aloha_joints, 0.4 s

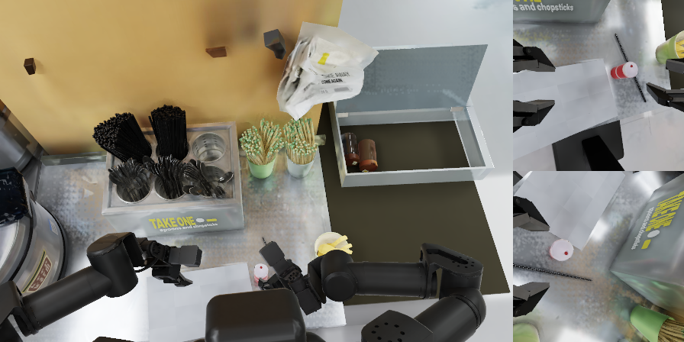R joints -50 -55 87 -136 -94 31 -60, 281 -61 136, 44 30 -85, 58 -82 1, 70. L joints -54 74 -78 -134 17 39 -50, 294 174 158, -6 -41 -91, -99 16 0, 41. Camera -28 -10 1388, 45 -2 -89, -7 -100 -1
[-0.949, 1.287, -1.367, -2.337, 0.300, 0.685, -0.880, 0.38, -0.867, -0.955, 1.527, -2.376, -1.648, 0.548, -1.049, 0.66]

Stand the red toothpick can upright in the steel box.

[-0.949, 1.287, -1.367, -2.337, 0.300, 0.685, -0.880, 0.38, -0.860, -0.929, 1.528, -2.378, -1.654, 0.555, -1.058, 0.67]
